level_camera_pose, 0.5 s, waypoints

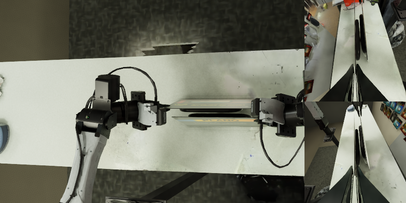R -83 1144 -5, -82 57 -9, 0 16 99, 10. L -338 1139 25, 69 72 10, -1 15 -99, 7. Camera 1321, -31 95 4, 95 31 0
R479786249418557491500516599010 L416785256569572510499515401007

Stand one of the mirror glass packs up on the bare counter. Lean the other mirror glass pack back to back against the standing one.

R479786249418556492501515599016 L416785256569572510499514401016
